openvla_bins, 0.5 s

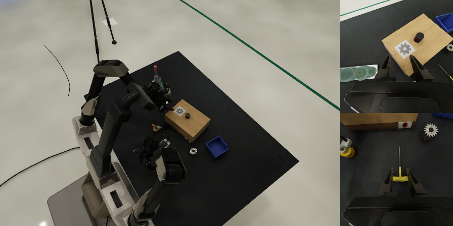R -23 224 1038, 49 1 87, 68 62 -39, 37. L 13 -48 1101, 81 20 55, 15 84 -53, 53. Camera 1038, -1 -55 -84

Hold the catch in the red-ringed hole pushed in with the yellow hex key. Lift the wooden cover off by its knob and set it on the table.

128 128 128 128 128 128 91 164 147 119 127 137 140 132
